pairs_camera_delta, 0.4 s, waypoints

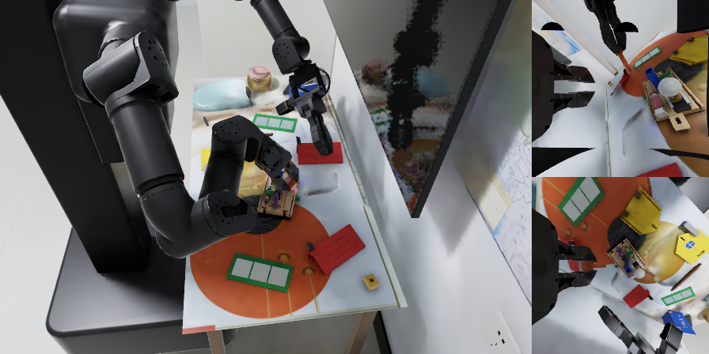R 68 15 1171, 35 42 84, 68 -73 9, 22. L 185 -81 1251, 28 94 -19, 61 -2 79, 21. Camera 1032, 0 -70 -71

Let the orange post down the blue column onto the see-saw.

R: position x=-13 y=-60 z=+29 rotation rx=-17.3 ry=-12.8 rz=-12.8 grip=-22 | L: position x=+0 y=+0 z=+0 rotation rx=+0.0 ry=+0.0 rz=+0.0 grip=+1
